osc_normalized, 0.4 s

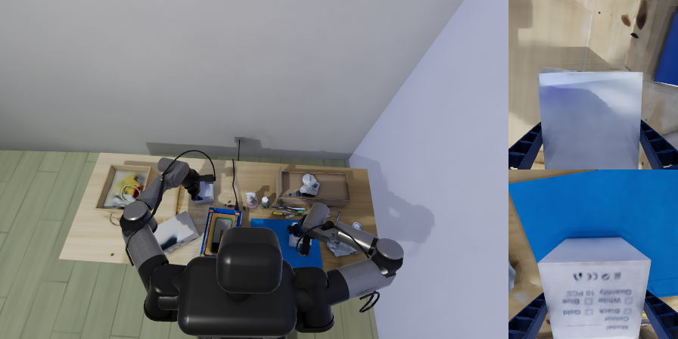R 260 -272 83, 0 0 -100, 11 99 0, 95. L 476 241 77, 4 -25 -97, -99 -17 0, 95. Camera -11 -33 1299, 45 0 -89, 2 -100 2

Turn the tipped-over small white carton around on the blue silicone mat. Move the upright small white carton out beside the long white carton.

[-0.012, 0.013, 0.066, 0.002, 0.003, 0.030, -0.07, 0.010, 0.019, 0.069, -0.009, 0.004, -0.013, -0.08]
